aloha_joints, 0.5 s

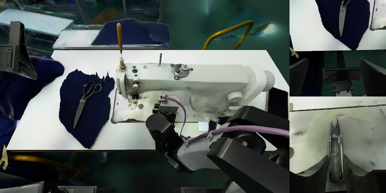R joints 47 102 21 54 48 21, 313 -87 25, 95 -7 -31, -7 -100 0, 25. L joints 12 86 109 -88 6 10, 272 295 298, 43 -2 -90, 0 -100 2, 87. Camera 52 -19 558, 52 1 -86, 1 -100 -1
[0.206, 1.507, 1.911, -1.541, 0.105, 0.172, 1.00, 0.817, 1.783, 0.363, 0.944, 0.833, 0.361, 0.29]

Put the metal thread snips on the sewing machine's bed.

[0.206, 1.507, 1.911, -1.541, 0.105, 0.172, 1.00, 0.811, 1.759, 0.354, 0.933, 0.818, 0.359, 0.43]
